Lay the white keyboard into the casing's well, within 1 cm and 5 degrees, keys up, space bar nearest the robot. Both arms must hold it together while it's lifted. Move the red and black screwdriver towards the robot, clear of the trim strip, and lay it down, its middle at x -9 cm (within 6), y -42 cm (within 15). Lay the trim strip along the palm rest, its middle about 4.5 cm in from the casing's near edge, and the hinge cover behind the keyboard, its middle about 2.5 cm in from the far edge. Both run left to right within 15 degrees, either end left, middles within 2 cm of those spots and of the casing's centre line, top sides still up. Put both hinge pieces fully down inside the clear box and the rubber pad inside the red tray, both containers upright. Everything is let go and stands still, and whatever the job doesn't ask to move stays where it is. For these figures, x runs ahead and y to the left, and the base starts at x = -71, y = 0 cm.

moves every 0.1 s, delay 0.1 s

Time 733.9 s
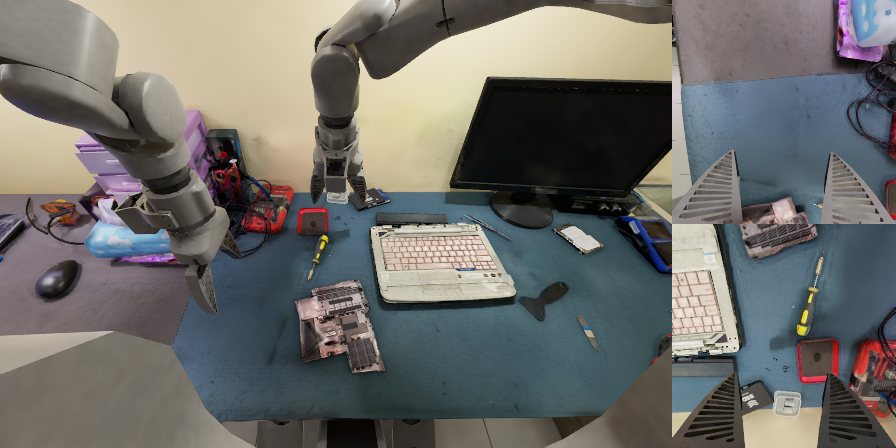C545 R500613381502597523400501505110e572505326 L443616324501600499508500600114e396475286 E500544

hold
hold
hold
hold
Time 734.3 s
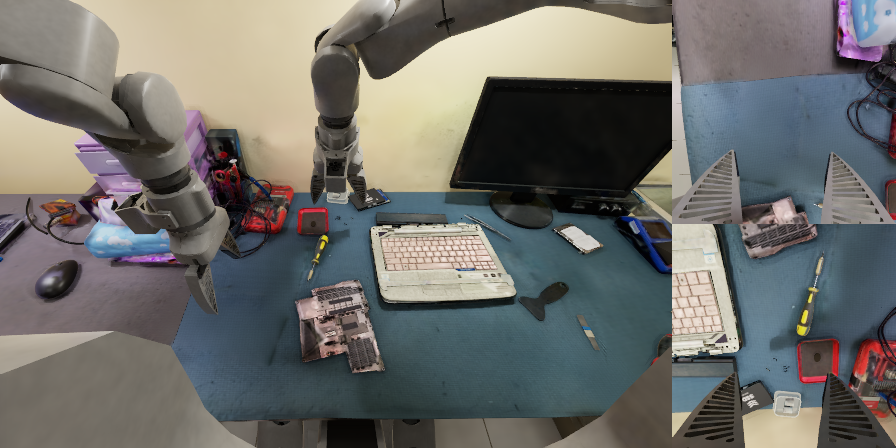C545 R500613381502597523400501505110e572505326 L443616324501600499508500600114e396475286 E500544

hold
hold
hold
hold
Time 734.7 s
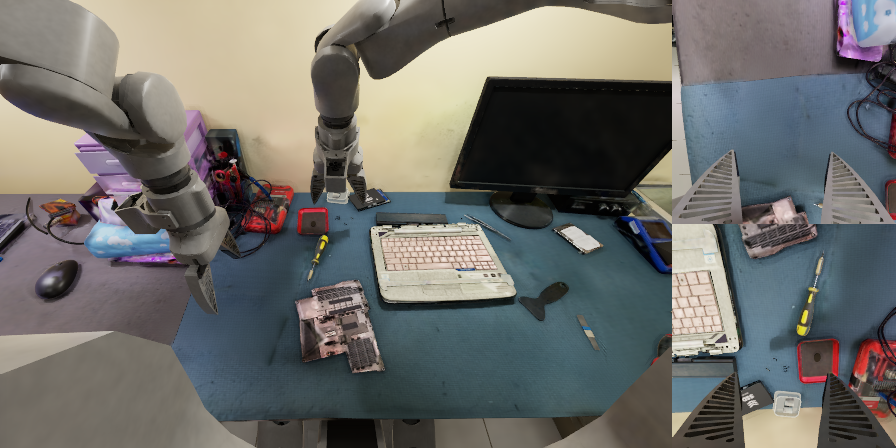C545 R500613381502597523400501505110e572505326 L443616324501600499508500600114e396475286 E500544

done
